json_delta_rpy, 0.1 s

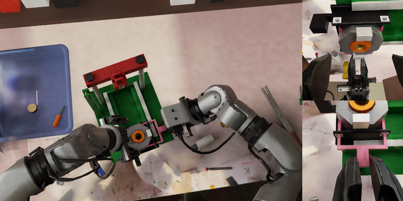R 272 -30 51, -18 68 -71, 97 25 0, 14. L 248 56 96, 15 -48 -87, 97 26 3, 74. Camera 107 22 899, 27 -3 -96, -9 -100 0

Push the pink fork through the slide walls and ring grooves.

{"right": {"position": {"x": 0.1, "y": 0.2, "z": -0.4}, "grip": 0.00}}
